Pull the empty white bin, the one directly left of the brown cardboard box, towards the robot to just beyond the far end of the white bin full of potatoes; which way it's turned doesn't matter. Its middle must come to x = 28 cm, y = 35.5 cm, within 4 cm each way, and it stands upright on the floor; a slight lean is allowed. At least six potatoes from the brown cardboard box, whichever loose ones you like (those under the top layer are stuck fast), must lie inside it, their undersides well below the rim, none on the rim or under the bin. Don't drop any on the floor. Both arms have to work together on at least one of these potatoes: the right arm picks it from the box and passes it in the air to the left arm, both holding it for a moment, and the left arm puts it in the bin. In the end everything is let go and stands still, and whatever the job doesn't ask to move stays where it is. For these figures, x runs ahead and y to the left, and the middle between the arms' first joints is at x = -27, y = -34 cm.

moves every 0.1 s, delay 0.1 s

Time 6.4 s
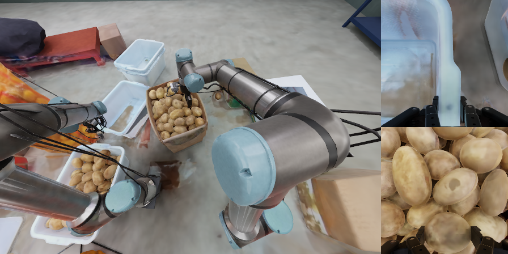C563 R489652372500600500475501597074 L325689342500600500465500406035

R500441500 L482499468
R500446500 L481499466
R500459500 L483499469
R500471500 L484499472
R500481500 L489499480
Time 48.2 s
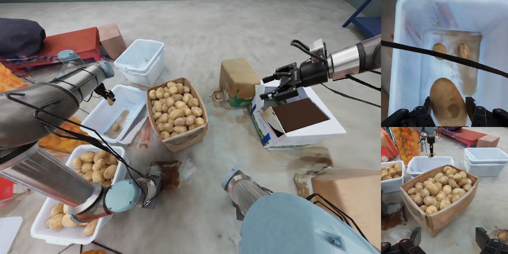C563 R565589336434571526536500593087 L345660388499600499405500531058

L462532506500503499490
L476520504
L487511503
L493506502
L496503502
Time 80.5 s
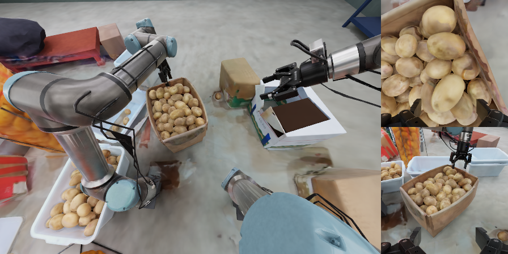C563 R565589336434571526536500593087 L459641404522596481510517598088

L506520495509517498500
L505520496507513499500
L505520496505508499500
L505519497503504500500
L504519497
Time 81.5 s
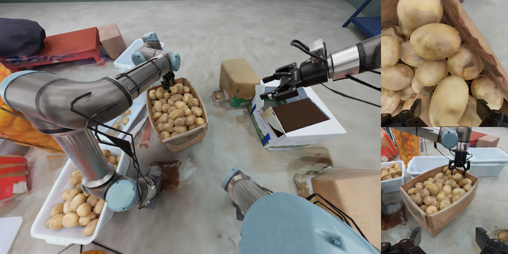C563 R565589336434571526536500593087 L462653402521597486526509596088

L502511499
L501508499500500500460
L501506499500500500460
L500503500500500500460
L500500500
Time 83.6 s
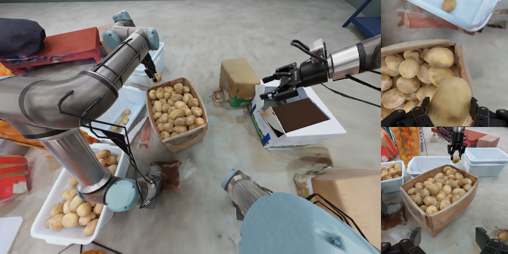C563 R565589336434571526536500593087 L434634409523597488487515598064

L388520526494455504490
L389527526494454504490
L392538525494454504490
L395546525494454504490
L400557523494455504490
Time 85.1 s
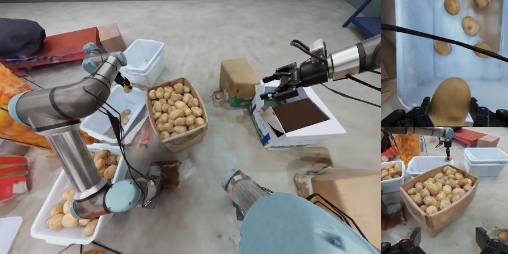C563 R565589336434571526536500593087 L365669426521598497409520536064

L497502500
L498501500
hold
hold
hold
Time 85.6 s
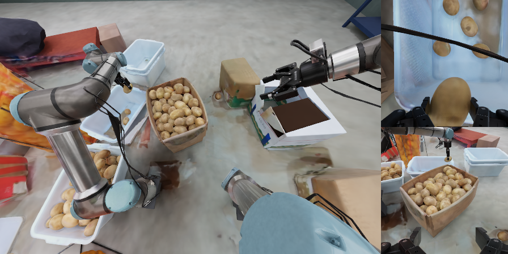C563 R565589336434571526536500593087 L364670426520598497409520535064

hold
L499514496
L497528491
L495553483
L492572477
L491589474
L491600473
L493605477
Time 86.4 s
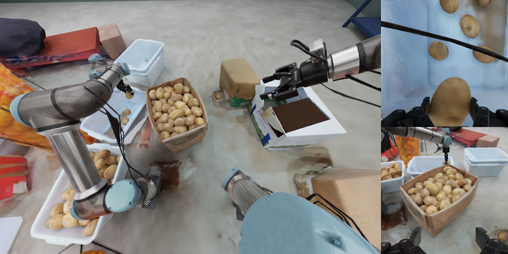C563 R565589336434571526536500593087 L362686422520598497408520535064

L494606481
L496598486
L498589491
L499572494
L500557496
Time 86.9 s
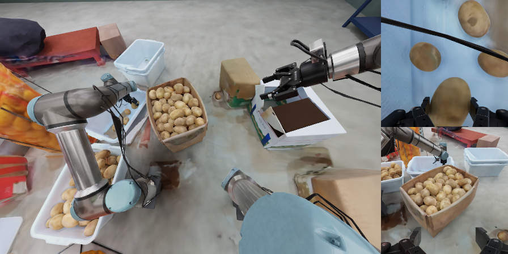C563 R565589336434571526536500593087 L360716417520598497408520535064

L500538497
L500524498
L500513499
L500507499
L500504499
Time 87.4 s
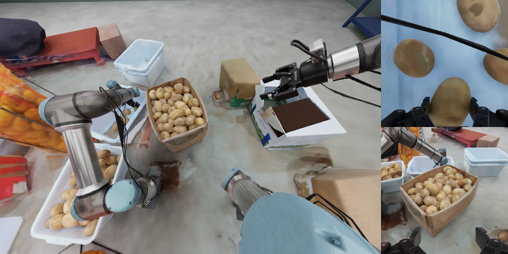C563 R565589336434571526536500593087 L360727416520598497408520535064

hold
hold
hold
L501500500500500500514
L501499500500500500513
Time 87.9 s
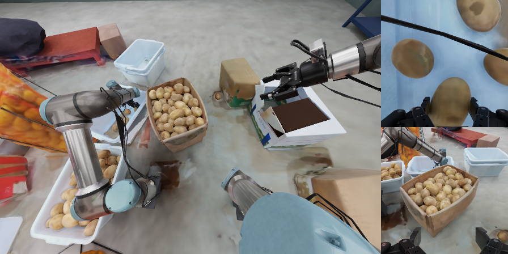C563 R565589336434571526536500593087 L360728416520598497409520535064

L498486500500500500513
L495474500500500500513
L490449501500500500513
L485427501
L483409499
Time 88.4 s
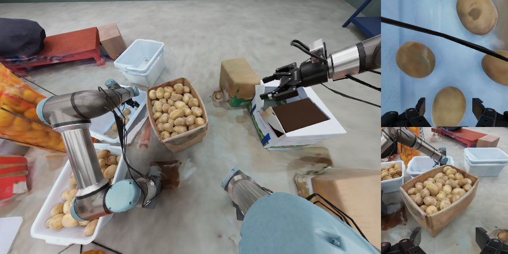C563 R565589336434571526536500593087 L359723416521598497409520535077

L482397496
L483391490
L485388485
L487388481
L489388478
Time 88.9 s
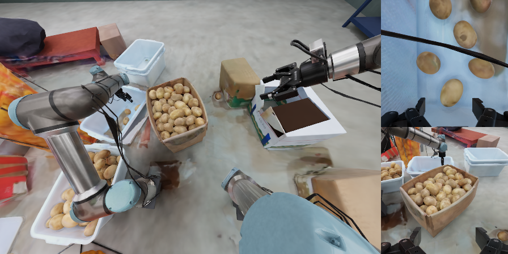C563 R565589336434571526536500593087 L354694414521598497409520535077

L491396478
L492405479
L494422482
L495436485
L496456490
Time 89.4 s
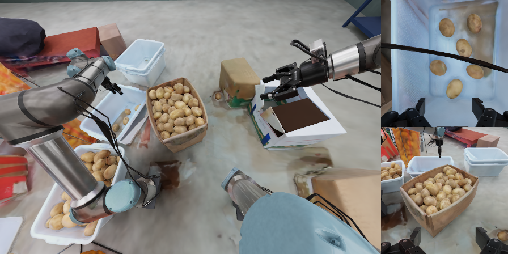C563 R565589336434571526536500593087 L352665408521598497409520535077

L498471494
L498483497
L499490498
L499493499
L500495500
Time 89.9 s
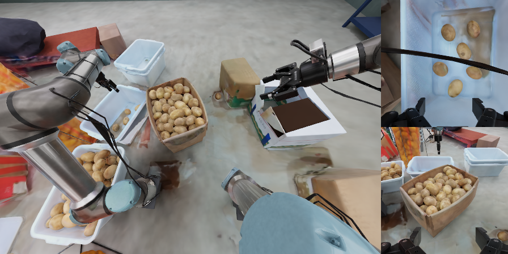C563 R565589336434571526536500593087 L351657406521598497409520535077

L500497500
hold
hold
hold
hold
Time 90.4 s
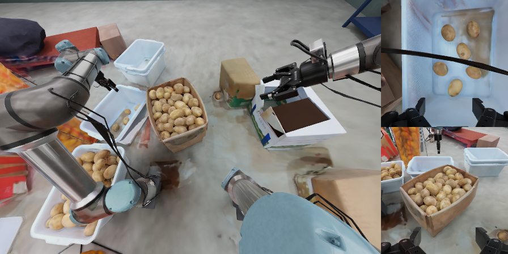C563 R565589336434571526536500593087 L351656406520598497409520535077

hold
hold
hold
hold
hold
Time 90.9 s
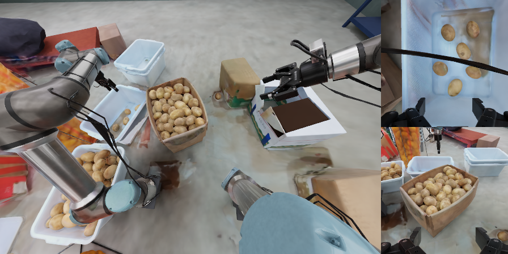C563 R565589336434571526536500593087 L351656406520598498409520535077

hold
hold
hold
hold
hold
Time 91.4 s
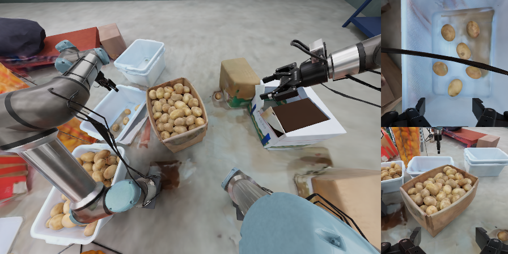C563 R565589336434571526536500593087 L351656406520598497409520535077

done
